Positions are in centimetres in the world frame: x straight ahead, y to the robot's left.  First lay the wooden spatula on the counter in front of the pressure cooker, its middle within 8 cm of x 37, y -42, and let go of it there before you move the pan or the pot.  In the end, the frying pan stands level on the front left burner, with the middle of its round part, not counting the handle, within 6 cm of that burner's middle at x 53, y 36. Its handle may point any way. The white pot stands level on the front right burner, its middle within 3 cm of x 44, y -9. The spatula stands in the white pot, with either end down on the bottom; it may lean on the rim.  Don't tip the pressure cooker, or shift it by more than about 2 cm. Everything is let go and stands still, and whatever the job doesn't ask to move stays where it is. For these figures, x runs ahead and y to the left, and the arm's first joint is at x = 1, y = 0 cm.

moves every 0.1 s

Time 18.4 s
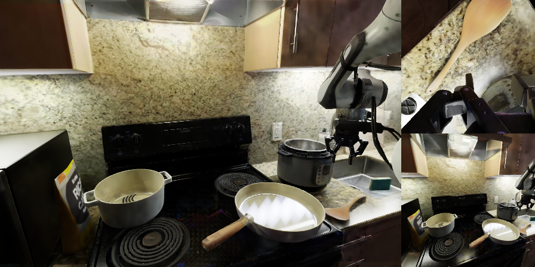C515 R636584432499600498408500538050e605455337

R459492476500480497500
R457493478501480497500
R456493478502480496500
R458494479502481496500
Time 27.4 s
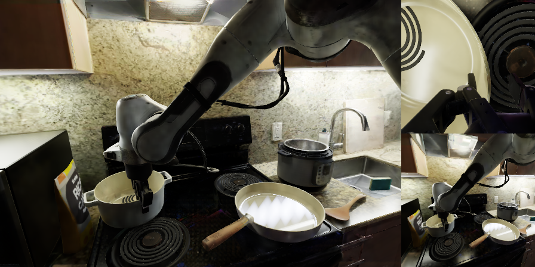C515 R450597387494599513555514417044e552474347

R492519506501503503500
R492516505501503503500
R493513504501503503500
R494510504501503503500
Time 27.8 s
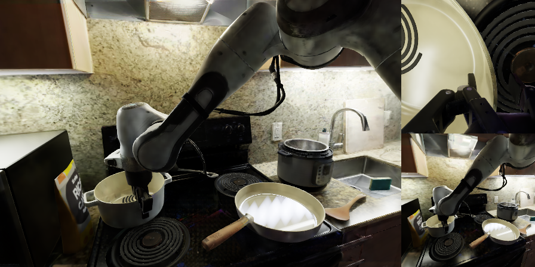C515 R449602388494599513554514417044e550478348

R494509504501503503491
R495509504501503503491
R495509504501503503493
R495508503501503503500
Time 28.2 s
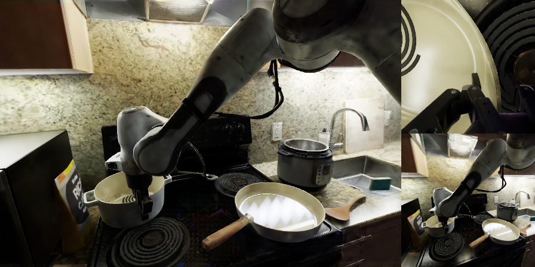C515 R449605388494599513554514417035e550479349

R495505503501503503500
R495503502501503503500
R495501502501503503500
R496500502502502503500
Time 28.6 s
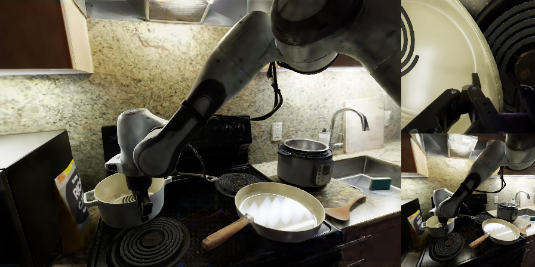C515 R448606388494599512554514417035e549480350

R496500502502502503500
R496500502501503503500
R497500502501503503500
R497500502501503503500
R497500502501503503500
R497500502501503503500
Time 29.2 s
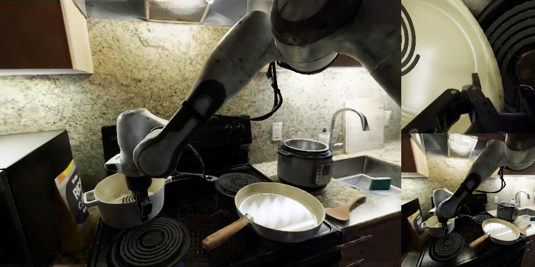C515 R448606389494599513554514417035e549480349

R497500502501503503500
R498500501501502502500
hold
hold
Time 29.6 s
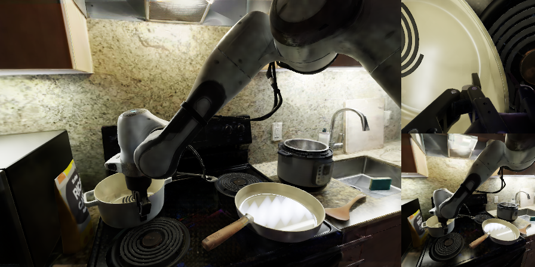C515 R447606389492599514552516416035e549480349

hold
hold
R502500499
R502500499
R502500499500500500464
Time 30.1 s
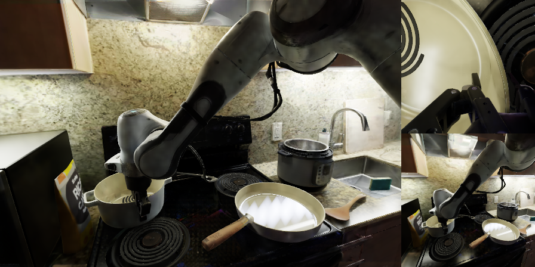C515 R447606389492599514552516416034e548480349

R502500499500500500464
R502500499500500500467
R502500498500500500478
R502500499500500500488
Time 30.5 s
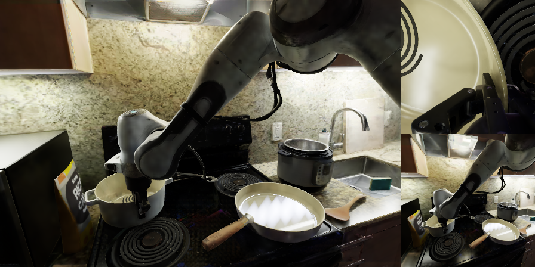C515 R447606389492599514552516416007e548480349

R502499500500500500493
R503499501500500500493
R503499501500500500493
R503499501
R503499501
R503499501
R503499501
R503490500
R503481500
R503470509
R502459518
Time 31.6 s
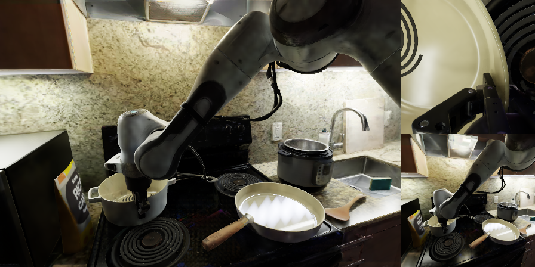C515 R447606389492599514551516416006e549480349

R502460532500501500493
R500462544
R496467545501500500493
R493477542
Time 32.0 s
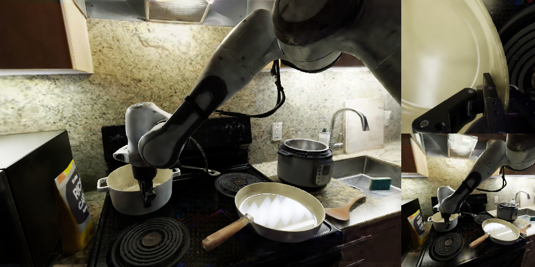C515 R450602399492599515549517414006e551480351

R490486536500500500493
R487493530
R486497521
R486498515
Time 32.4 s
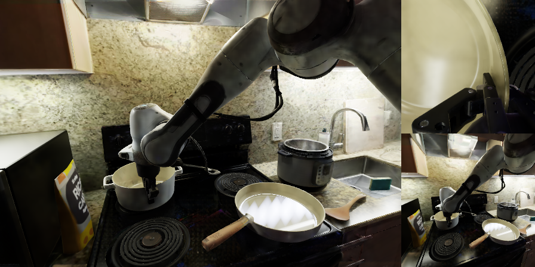C515 R451605406493599515548516414006e551483353

R486496511
R486491509
R486492508
R487494508
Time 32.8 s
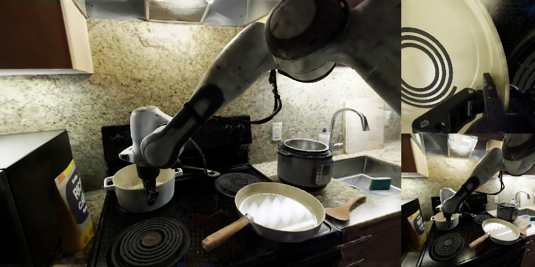C515 R450606407493599514547516413006e550485354

R487497507
R488500507
R488501507
R488501507
R488501507
R489500507
R489500506
R489500506
R489500506
R489500506
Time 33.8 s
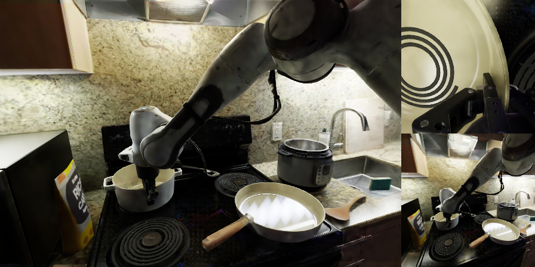C515 R450606407493599515547516413006e550485354

R489500506
R490500506
R500500500500500500493
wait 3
R500500500500500500540
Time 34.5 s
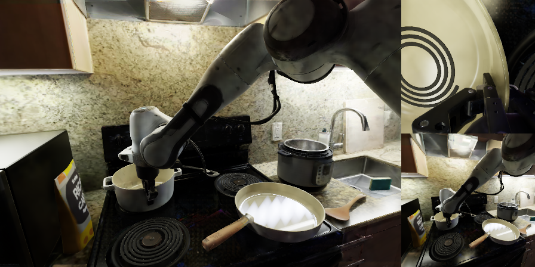C515 R450606407493599515547516414007e549485354

R500500500500500500539
R500500500500500500538
R500500499500500500528
R500500498500500500519
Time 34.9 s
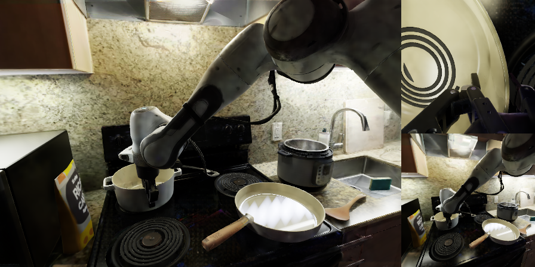C515 R450606407493599515547517414041e549485354

R500500498500500500509
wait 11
R501486499
R502474497
R504452493
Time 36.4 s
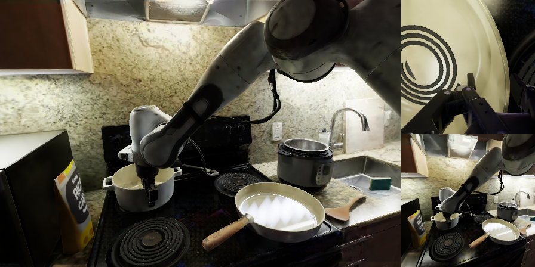C515 R449604408492598516548518414046e550483353

R507434489
R516424482498500497500
R526421479498500494500
R541443475498498489500
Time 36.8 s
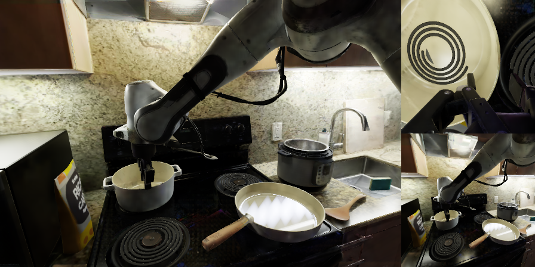C515 R449584405492598518546520413046e554474348

R551466473499498484500
R556487472499497482500
R557499472499497481506
R557503474500498481506
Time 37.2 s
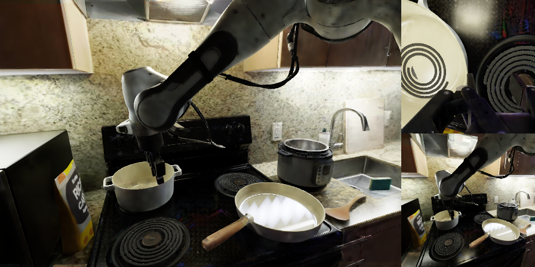C515 R463579399507598519549513414049e558466341

R556502476502498480505
R556500478504498480500
R556499478506499480500
R556498479506499481500
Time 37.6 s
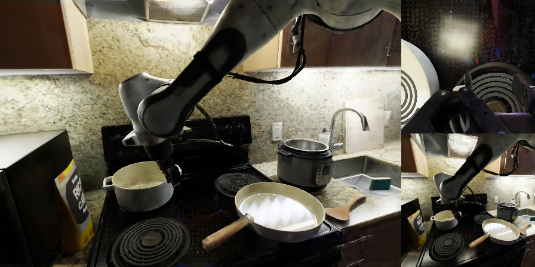C515 R477582393524595522552506415052e559463337

R542496484505499486500
R542496485505499486505
R545496485506500485506
R550497483507500483500
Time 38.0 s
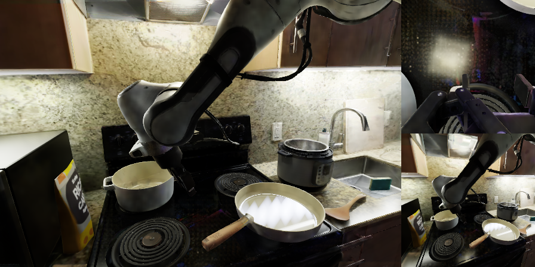C515 R488584389535590526553503415057e560461334

R539496486506500487500
R540496485507499487500
R543496485507499486500
R549497483508499483500
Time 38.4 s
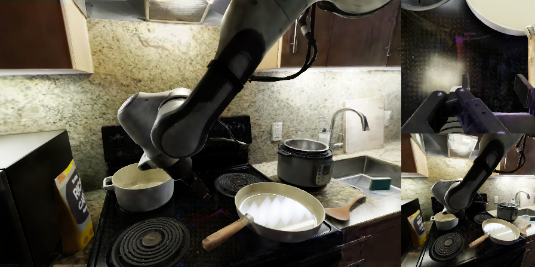C515 R499586385546583531554502416057e560459331

R538496486506499487500
R538497485507499487506
R539496486508499487506
R541496486508499486500
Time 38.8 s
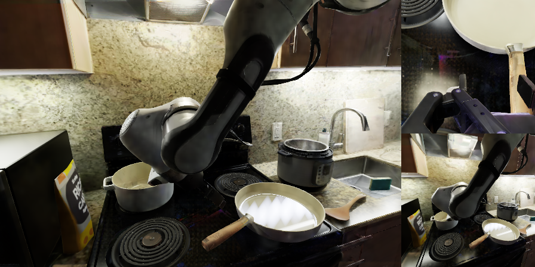C515 R510588380555575536554501416064e560458329

R537496487507499488500
R532495489507499489500
R526493492506499491500
R522492494505499492500
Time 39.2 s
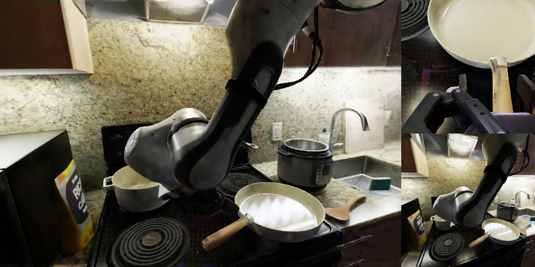C515 R519590377561568540555500416064e560458328

R518491495504499493500
R516491496504499494500
R514491496504499494500
R513491496504499494500
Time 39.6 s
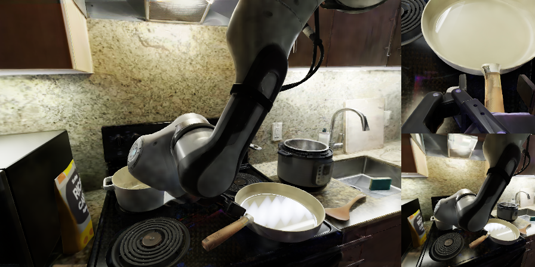C515 R523590375564565542555500417064e559458327

R512491496504499494500
R511491497503499495500
R508491498502499496500
R505491499502499496500
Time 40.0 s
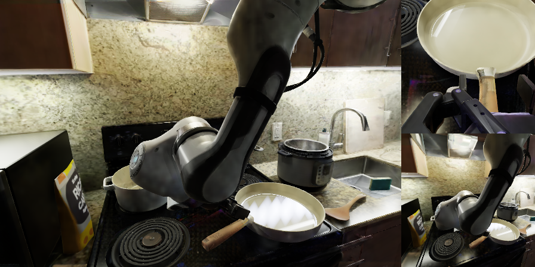C515 R525590374565562543556500417064e559458327

R504490500502499497500
R503490500502500497500
R503490500502500497500
R502490500501500497500
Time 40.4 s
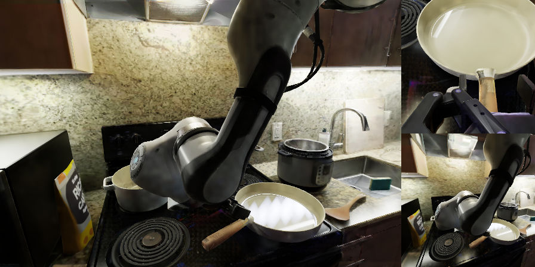C515 R525590374565562544555500417064e559458327

R502490500501499497500
R502490500501499497500
R502490500501499497500
R502490500501499497500
R502490500501499497500
R501491500
R500493500
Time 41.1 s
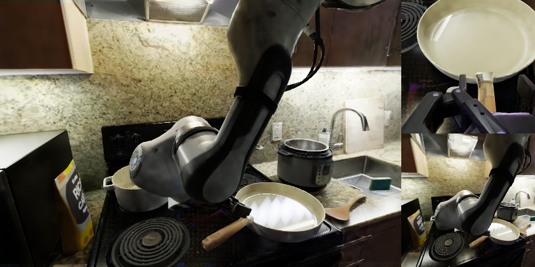C515 R526589375566560545556501417064e559458326

R499496500
hold
hold
hold
hold
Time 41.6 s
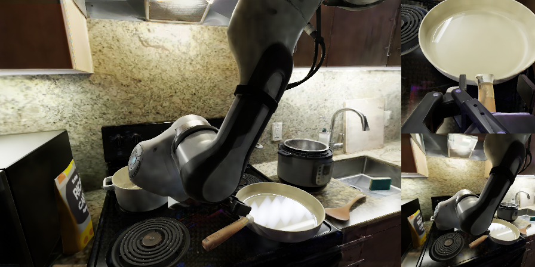C515 R526588375566560545556501417064e559458326

R503512501
R505522502
R509535505
R511545506
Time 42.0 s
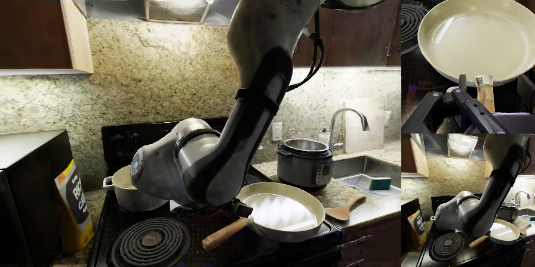C515 R527590375567558546558499418064e558459327

R510550506
R508547505499501503500
R505542504500501503495
R503535503500502504495
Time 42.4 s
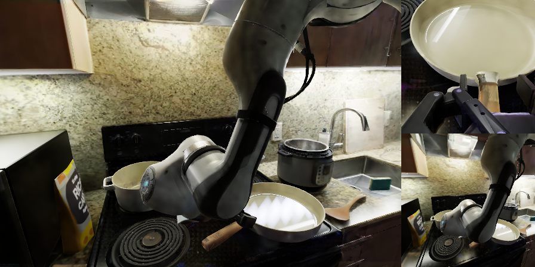C515 R531599377567558547558498419061e555463332

R502531502500502504500
R500527502500502504500
R499524502500502504500
R499523501500502504500
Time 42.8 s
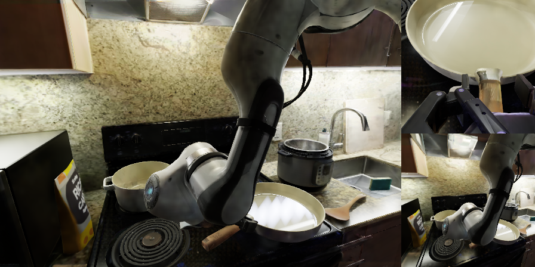C515 R532603378567557547559498419059e553465334

R499524502500503504500
R499525502500503504500
R499523502499503504500
R498521501499502504495
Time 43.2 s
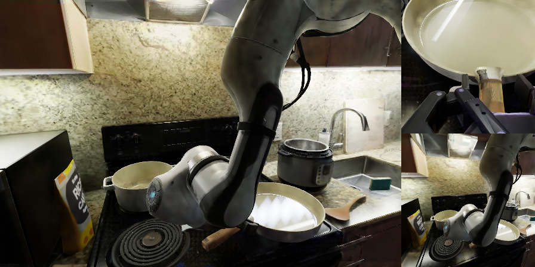C515 R533605378567557547558498419058e553466335

R497519501500502504495
R496518501500502504500
R496517501500503504500
R496517500500503504500
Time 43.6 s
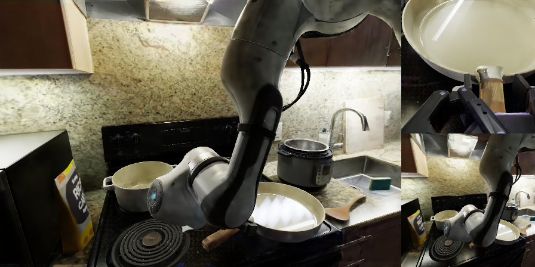C515 R533606378567557547559498419053e552466335

R496516500500503504500
R496516500500503504500
R496516500499503504500
R496516500499502504500
R496516500499502504500
R496516500499502504500
R496516501499503504500
R496516501500503504500
R497514501500502503500
R498512501500502503500
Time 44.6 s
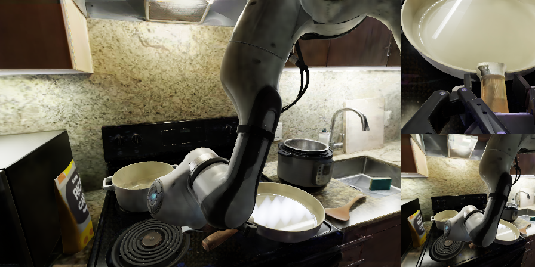C515 R533607378566558547558499419053e552467336

R498511500500502503500
R498510500500502502500
R498509500500502502500
R498509500
R498509501500502502500
R498509501
R498509501
R498509500
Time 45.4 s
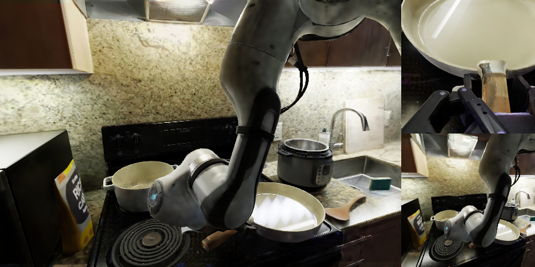C515 R532608378566559546557499418054e552467336

R498507500
R499505500
R499502500
hold
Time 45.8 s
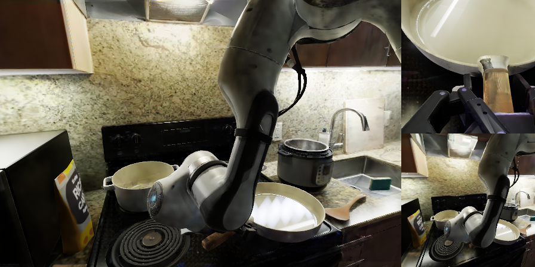C515 R532610378566559545557499418054e551468337

hold
hold
R500500500500500501460
R500500500500500501460
R500500500500500501460
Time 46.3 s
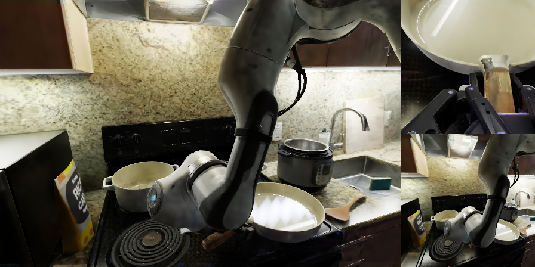C515 R532610378566560545557500418038e551468337

R501500500500500500460
R501500500500500500463
R501500500500500500463
R501500500500500500463
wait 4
R502491498500499500490
R503482496500498500490
R505465493500496500490
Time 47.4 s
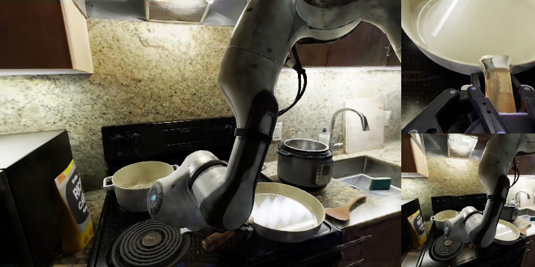C515 R532609378566560546557500418036e552467336

R508448489500494500490
R500436481499490500465
R493428474500488499471
R484434473502488497471
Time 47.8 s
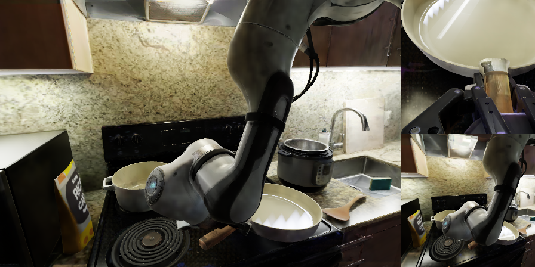C515 R527602373560565548562500422029e556461331

R478443475504488495471
R474454477504489494490
R484462484504492493490
R481464485505493492490
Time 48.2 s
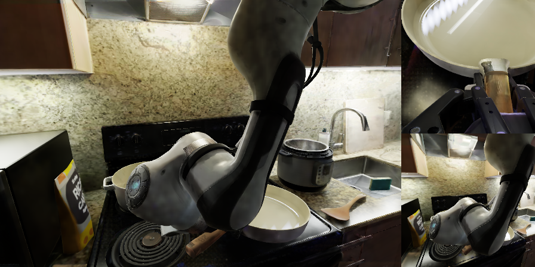C515 R518598365552567553570502429029e557459325

R476465486505494492490
R469466484506493491490
R475467487505494491490
R472469486505494491490
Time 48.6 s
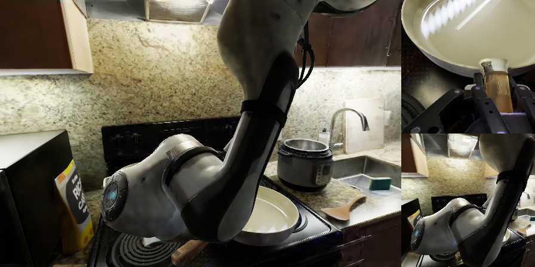C515 R509597360548567557575503433029e554460324

R470469485505493491490
R466469483506493491490
R474469488506494492490
R471469487506493492490
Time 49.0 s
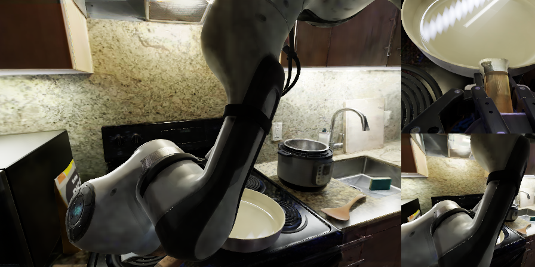C515 R499597354545567559578502438029e549463324

R469468487506492492490
R464467486507491492490
R471467490508493492490
R469467490508492492490
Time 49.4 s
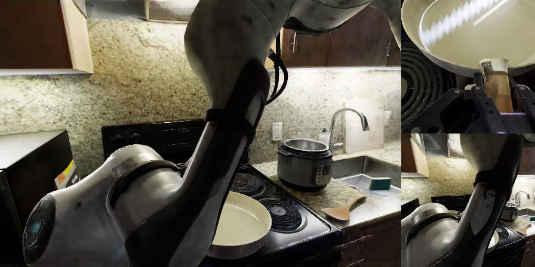C515 R489597348542567561582502442029e544466323

R467468489508491492490
R462468487508490492490
R469467491508492493490
R467467490508492493490
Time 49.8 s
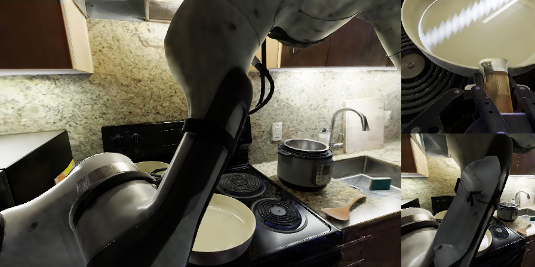C515 R479597343537567564585502448029e539470322

R465467489508491493490
R461466487509490493490
R469466490509492493490
R467466488509492493490
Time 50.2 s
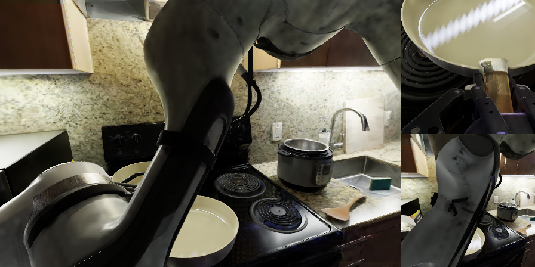C515 R468597338533567566589502454029e535475320

R465467488509491493490
R460466486509490494490
R468466490509492494490
R467470490509491494490
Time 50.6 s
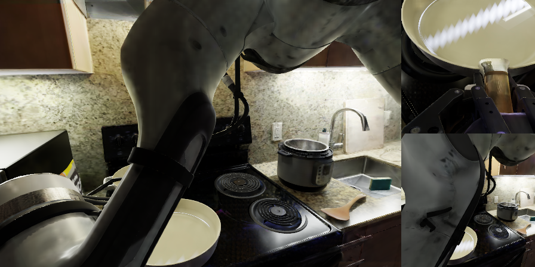C515 R458598333528567569592502461029e530479317

R465475490509491494490
R464477491509490494490
R472489496509490494490
R482496502510491494490
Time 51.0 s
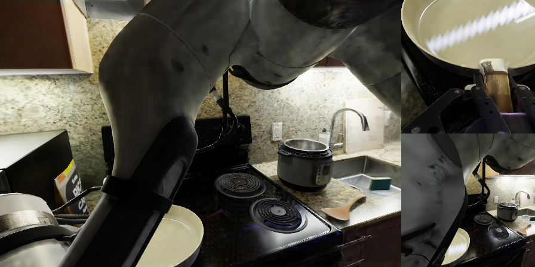C515 R449601329522567571595502469029e526485315

R491494506510494494490
R495493508509495495490
R495494506507497496490
R495491504506497497490
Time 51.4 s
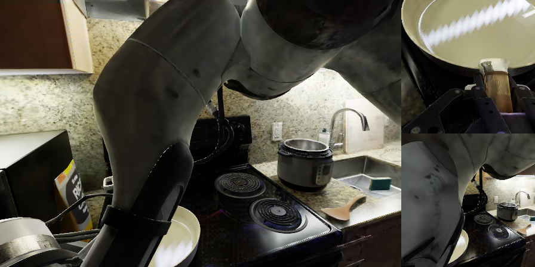C515 R449606331521564574596501472029e523489315

R494494502505498497490
R494496501504498497490
R494498500504498498490
R494496499504498498490
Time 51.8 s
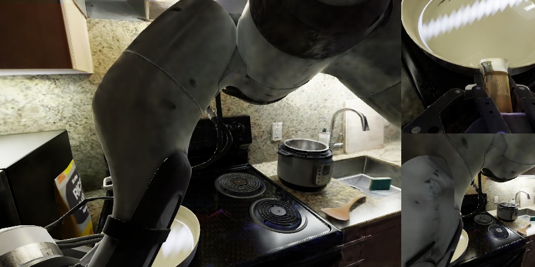C515 R449608332521563575596500473028e523490315

R494496499504499498490
R494497499503499498490
R495500499503499498490
R495503499503499498490
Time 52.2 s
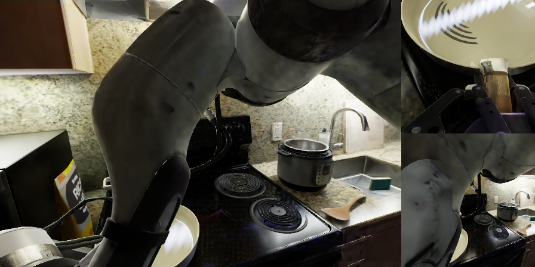C515 R448608332521563575596501473028e522491314

R496504498503499498490
R496504498503499498490
R496504498503499498490
R496504498503499498490
